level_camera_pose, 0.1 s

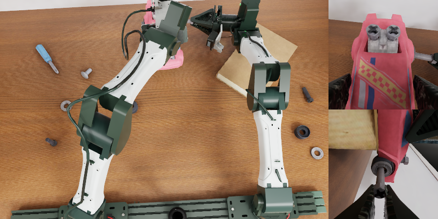R 92 788 600, -100 2 9, -2 -100 0, 18. L -13 741 533, -10 69 71, 99 -1 15, 87. Camera 886, -1 94 33, 100 1 0
R523697400400502509498400500018 L497685383490569571599499515087

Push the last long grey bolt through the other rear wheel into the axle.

R521696400400502508498400499004 L496687383489571570599500515074
